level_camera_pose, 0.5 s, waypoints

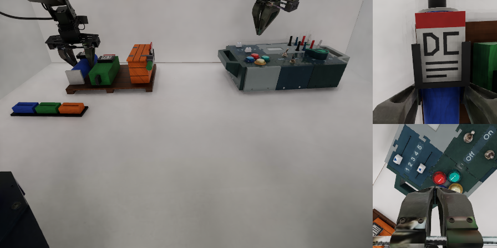R 212 163 674, -3 98 20, 64 17 -75, 0. L -346 277 707, 1 98 21, 100 -2 3, 42. Camera 324, -1 60 80, 100 1 0
R553541418497598520564517425000 L414569427501598521600498503042

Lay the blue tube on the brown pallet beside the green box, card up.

L414570427501598521600498502032
